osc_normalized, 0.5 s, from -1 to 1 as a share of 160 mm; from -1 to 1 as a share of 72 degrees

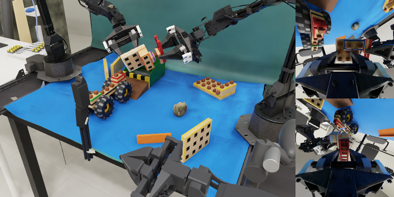R 22 -55 214, -60 70 -39, -54 -71 -45, 31. L -16 50 194, -38 -67 -64, 59 -71 39, 45. Camera -777 -448 546, 75 42 -51, 49 -87 0

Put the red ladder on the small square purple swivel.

[-0.008, 0.005, -0.007, 0.000, 0.000, 0.000, 1.00, 0.000, 0.000, 0.000, -0.001, -0.002, -0.002, 1.00]
